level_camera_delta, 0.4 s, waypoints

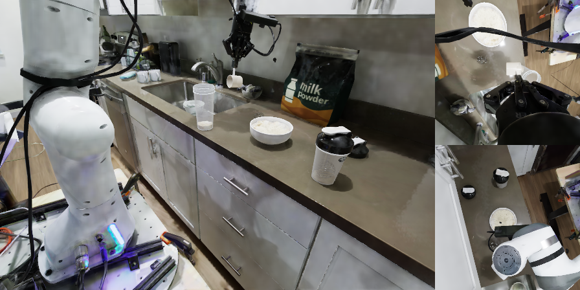R 67 159 876, -16 98 -6, -88 -17 -45, 3. Camera 432, 0 51 86, 100 0 0

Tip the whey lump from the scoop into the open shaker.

R448474531497503500497
